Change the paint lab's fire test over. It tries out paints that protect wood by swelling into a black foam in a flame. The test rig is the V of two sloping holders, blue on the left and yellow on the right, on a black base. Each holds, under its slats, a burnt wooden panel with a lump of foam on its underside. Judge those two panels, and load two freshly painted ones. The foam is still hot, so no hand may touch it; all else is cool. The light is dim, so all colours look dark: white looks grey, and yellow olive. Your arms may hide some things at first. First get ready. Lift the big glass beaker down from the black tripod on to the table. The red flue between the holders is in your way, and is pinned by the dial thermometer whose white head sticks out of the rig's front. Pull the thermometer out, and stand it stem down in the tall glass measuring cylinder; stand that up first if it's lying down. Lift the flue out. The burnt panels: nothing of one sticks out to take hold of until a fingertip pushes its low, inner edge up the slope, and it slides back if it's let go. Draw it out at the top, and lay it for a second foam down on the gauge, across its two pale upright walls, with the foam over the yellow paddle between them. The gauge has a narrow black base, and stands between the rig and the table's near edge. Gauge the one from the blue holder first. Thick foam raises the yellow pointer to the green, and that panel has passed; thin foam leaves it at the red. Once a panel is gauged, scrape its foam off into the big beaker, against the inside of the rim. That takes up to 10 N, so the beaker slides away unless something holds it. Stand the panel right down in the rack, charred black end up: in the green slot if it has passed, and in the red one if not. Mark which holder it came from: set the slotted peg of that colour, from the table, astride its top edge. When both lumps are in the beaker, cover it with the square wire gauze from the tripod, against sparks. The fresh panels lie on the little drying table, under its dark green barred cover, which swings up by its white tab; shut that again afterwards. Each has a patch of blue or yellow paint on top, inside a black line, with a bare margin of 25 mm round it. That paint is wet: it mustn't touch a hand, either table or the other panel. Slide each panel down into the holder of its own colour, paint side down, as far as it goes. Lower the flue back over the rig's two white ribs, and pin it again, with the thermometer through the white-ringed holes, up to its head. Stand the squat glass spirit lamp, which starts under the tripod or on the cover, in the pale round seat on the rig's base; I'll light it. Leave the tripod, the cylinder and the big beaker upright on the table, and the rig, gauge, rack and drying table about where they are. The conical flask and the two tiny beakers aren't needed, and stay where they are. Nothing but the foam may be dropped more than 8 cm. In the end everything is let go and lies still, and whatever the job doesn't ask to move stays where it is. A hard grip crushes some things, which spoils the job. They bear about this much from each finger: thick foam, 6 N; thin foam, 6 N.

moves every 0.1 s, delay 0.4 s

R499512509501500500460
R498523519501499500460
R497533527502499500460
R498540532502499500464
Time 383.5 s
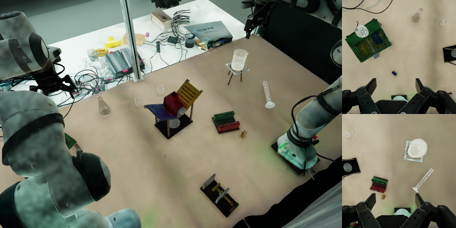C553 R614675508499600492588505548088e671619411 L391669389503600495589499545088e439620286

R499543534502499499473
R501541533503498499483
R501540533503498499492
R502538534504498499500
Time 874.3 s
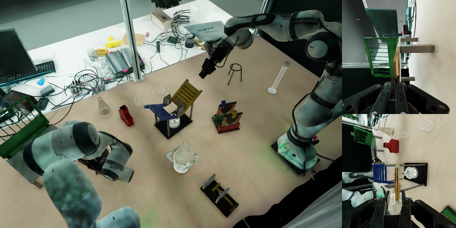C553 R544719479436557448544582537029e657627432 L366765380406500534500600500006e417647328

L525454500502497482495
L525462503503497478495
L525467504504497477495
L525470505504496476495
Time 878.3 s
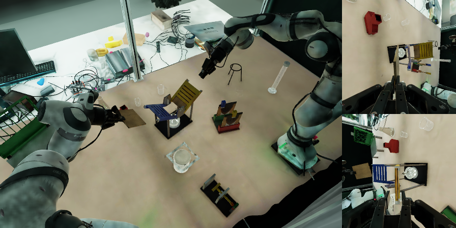C553 R544719479436557448544582537029e657627432 L447703394560569541559428536006e434621254

L501493507501501497495
L500494508
L500494508
L500494508
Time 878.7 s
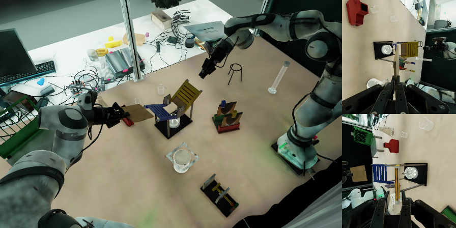C553 R544719479436557448544582537029e657627432 L452698396570556544544417536006e432622255

L499496507
L499498506
L499500504
L500501502
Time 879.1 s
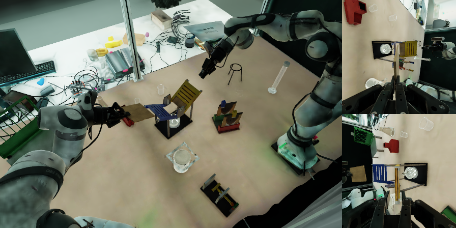C553 R544719479436557448544582537029e657627432 L453697396571555544542416535006e431622255

hold
hold
hold
hold
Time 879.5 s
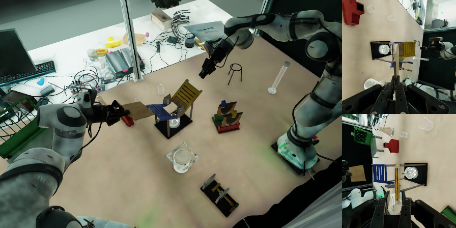C553 R544719479436557448544582537029e657627432 L453696397572554544542416535006e431621256

hold
L500506500
L500512500499500501495
L500516500
L499515500
L499515500
L499514500
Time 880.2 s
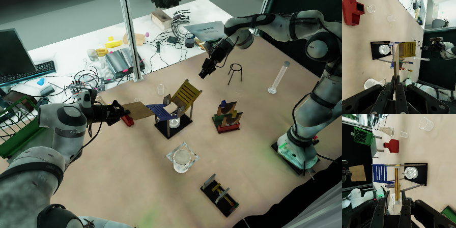C553 R544719479436557448544582537029e657627432 L453696398572554544542416535006e431621257

L499514499499500501495
L499514499
L499514499
L500512499499500502495
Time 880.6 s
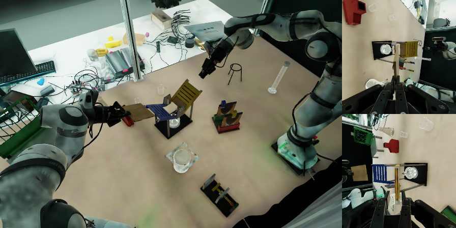C553 R544719479436557448544582537029e657627432 L453700398572555543543417535006e432621259

L500510499
L500507499
L499505499
L499504499
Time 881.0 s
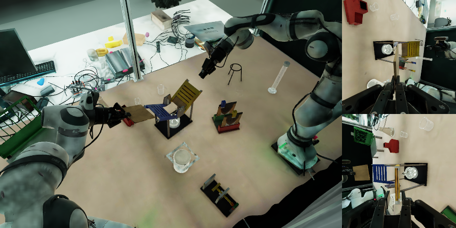C553 R544719479436557448544582537029e657627432 L453702398572556542543417536006e432620261

L498504499
L498504499
L498504499
L499504499
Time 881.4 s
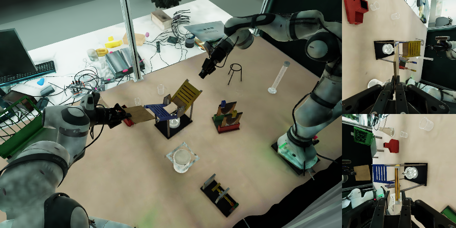C553 R544719479436557448544582537029e657627432 L453704398571556542544418536006e432620262

L500503498
L500502498
hold
hold
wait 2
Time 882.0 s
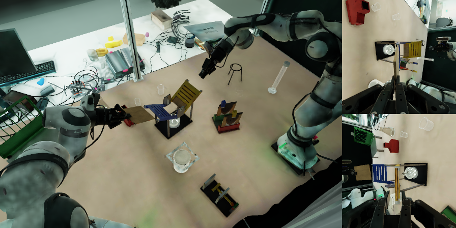C553 R544719479436557448544582537029e657627432 L453705398571557542544418536005e432620262

L500498499
L500498499
L500498499
L500498499
L500498500
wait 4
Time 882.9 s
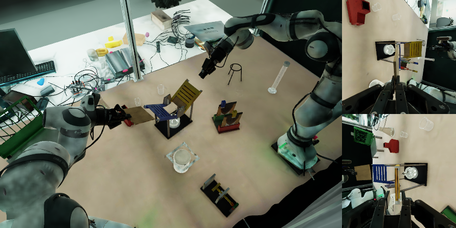C553 R544719479436557448544582537029e657627432 L453705398570557542545418536005e432620262

L503503502
L505505504
L507507506
L509509508
L507508508
L505507508
L506505503
L509504498
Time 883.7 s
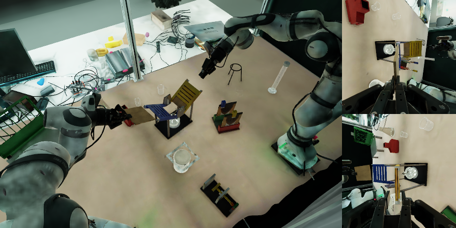C553 R544719479436557448544582537029e657627432 L454705398571557542545418536005e432620262

L508504498
L507502498
L504500501501501498495
L503500504500503497495
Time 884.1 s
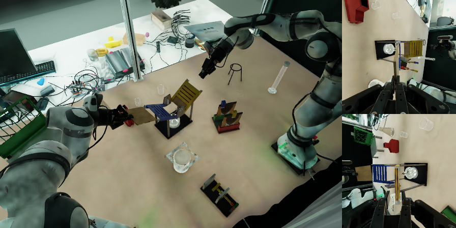C553 R544719479436557448544582537029e657627432 L455706398571558541545419536005e432620263

L502501506499504497495
L501501508498506496495
L500501511497507496495
L498501514497507496495
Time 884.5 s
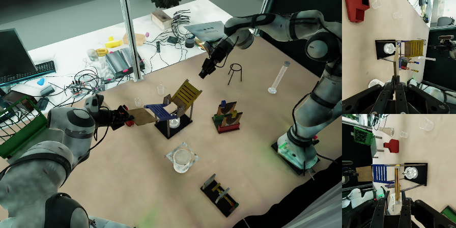C553 R544719479436557448544582537029e657627432 L456707398570558541545419537005e432620263

L496501516497508496495
L496501516497508497495
L497501514498506498495
L498500512498504498495
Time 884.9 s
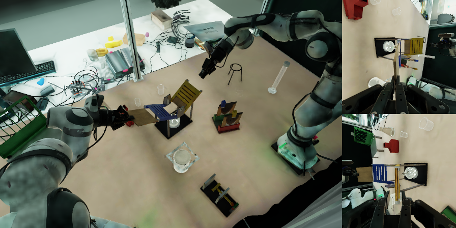C553 R544719479436557448544582537029e657627432 L456708398573556538544418537005e432620266

L500499508499503499495
L500499507499503499495
L498502506
L495505506
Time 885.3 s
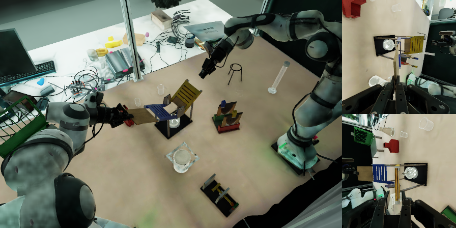C553 R544719479436557448544582537029e657627432 L455708400576556533544418537005e433619272

L495505505
L496504505
L498502504
L499501504
